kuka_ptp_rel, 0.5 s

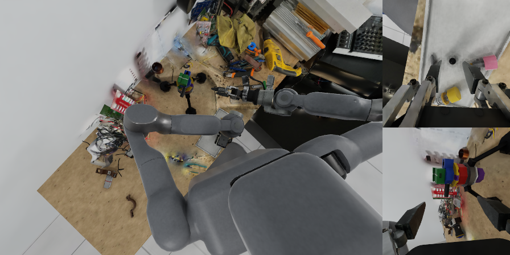R joints -70 4 -3 127 137 -1 -12, 376 -107 231, 57 75 -33, -7 -36 -93, 88. L joints -11 -89 84 -106 33 -24 72, 205 -93 21, 1 0 -100, 71 71 0, 36. Camera 172 95 1094, 11 -5 -99, -39 -92 0

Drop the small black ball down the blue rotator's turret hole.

R: GRIP(88.2)
L: PTP_REL {A1 0.06, A2 -0.06, A3 0.18, A4 0.27, A5 0.10, A6 -0.08, A7 -0.21}
L: GRIP(31.7)
